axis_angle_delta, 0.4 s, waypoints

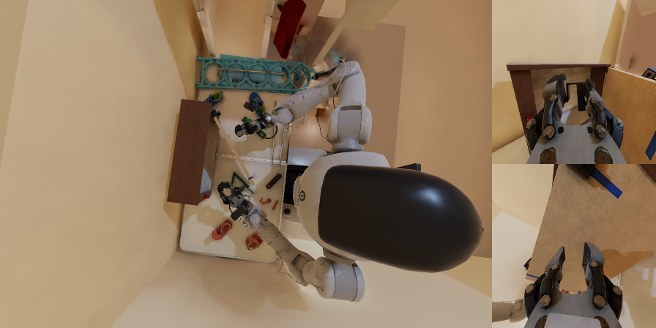R 388 -239 250, 87 49 9, 31 -40 -86, 33. L 419 25 313, 69 -57 45, -66 -75 5, 32. Camera 323 -55 1189, 1 -4 -100, -99 -12 0

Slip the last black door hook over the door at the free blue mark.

right position: -1.1 2.2 -1.3; rotation: 0.73 0.65 0.19 13.4; gripper: 3.3
left position: -4.3 0.2 4.9; rotation: -0.52 -0.80 -0.29 14.6; gripper: 1.2
